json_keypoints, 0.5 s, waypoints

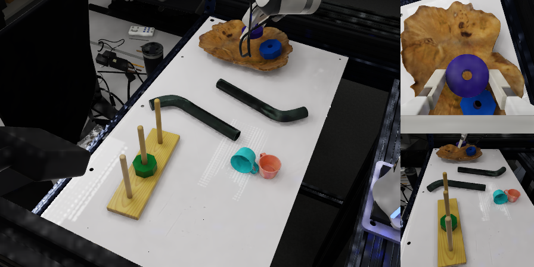R 556 -390 95, 36 -12 -93, -31 -95 0, 71. Camera 229 709 870, 28 -60 -75, -90 -43 0
{"arm": {"points": [513.5, -376.1, 206.3, 570.1, -347.1, 94.9, 542.4, -433.5, 95.2]}}

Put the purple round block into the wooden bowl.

{"arm": {"points": [516.1, -372.7, 207.1, 566.8, -362.7, 95.9, 551.5, -410.6, 96.0]}}
